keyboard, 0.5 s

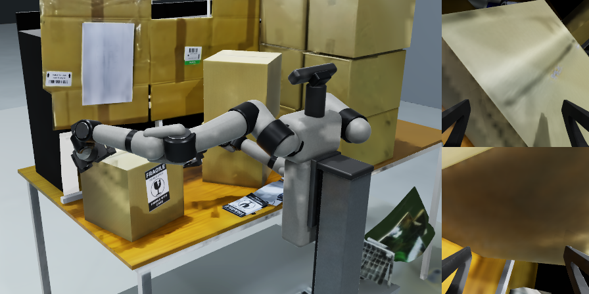R -168 688 1779, -84 38 -38, -45 -89 11, 89. L -387 613 1586, 21 50 84, 86 -50 8, 89. Camera 885, 0 34 94, 100 0 0

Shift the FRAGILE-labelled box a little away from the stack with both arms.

R> a17 f20 s14 i1 q1 l2 L> d20 f15 w18 l1
